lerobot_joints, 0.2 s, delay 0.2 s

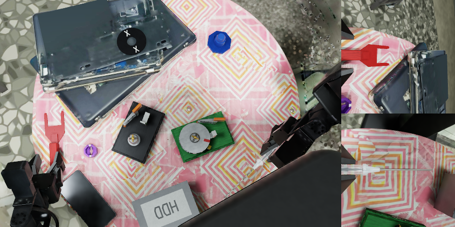R joints -90 -67 158 -128 -12 17 10, 116 -220 55, -12 40 -91, 95 31 1, 16. L joints -10 73 -68 -106 61 -9 22, 348 289 61, 72 -25 -65, -32 -95 0, 43. Camera 153 42 910, 19 -9 -98, -44 -90 0
{"right_j1.pos": -89.7, "right_j2.pos": -66.8, "right_j3.pos": 158.0, "right_j4.pos": -128.3, "right_j5.pos": -12.1, "right_j6.pos": 16.6, "right_j7.pos": 9.8, "right_grip.pos": 15, "left_j1.pos": -10.1, "left_j2.pos": 72.9, "left_j3.pos": -67.5, "left_j4.pos": -106.5, "left_j5.pos": 60.7, "left_j6.pos": -9.1, "left_j7.pos": 22.2, "left_grip.pos": 41}

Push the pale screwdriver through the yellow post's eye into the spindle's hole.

{"right_j1.pos": -76.5, "right_j2.pos": -74.6, "right_j3.pos": 152.0, "right_j4.pos": -134.1, "right_j5.pos": -29.8, "right_j6.pos": 22.2, "right_j7.pos": -13.5, "right_grip.pos": 1, "left_j1.pos": -10.1, "left_j2.pos": 72.9, "left_j3.pos": -67.5, "left_j4.pos": -106.5, "left_j5.pos": 60.7, "left_j6.pos": -9.1, "left_j7.pos": 22.2, "left_grip.pos": 42}
